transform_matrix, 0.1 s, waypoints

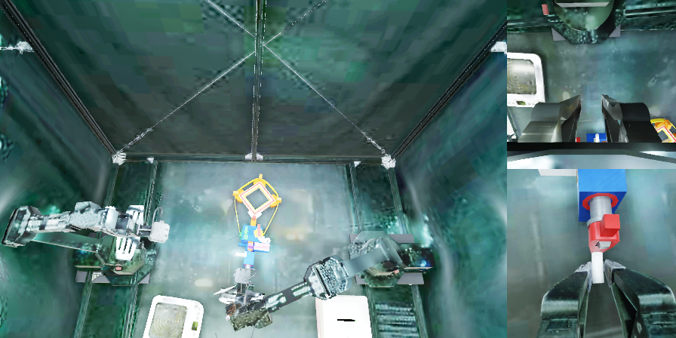R -97 27 32, 59 -13 -80, -13 -99 7, 9. L 3 338 283, 1 -12 -99, 100 -7 1, 21. Camera -226 20 1231, 44 -2 -90, 1 -100 2
right matrix: 0.797 -0.125 0.590 -0.097 -0.056 -0.989 -0.134 0.027 0.601 0.073 -0.796 0.032; gripper: 0.009
left matrix: 0.073 0.997 0.006 0.003 0.991 -0.072 -0.116 0.338 -0.115 0.015 -0.993 0.283; gripper: 0.021

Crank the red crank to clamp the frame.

right matrix: 0.800 -0.125 0.586 -0.098 -0.063 -0.990 -0.126 0.026 0.596 0.064 -0.800 0.020; gripper: 0.000
left matrix: 0.088 0.996 0.003 0.003 0.992 -0.087 -0.086 0.336 -0.086 0.010 -0.996 0.277
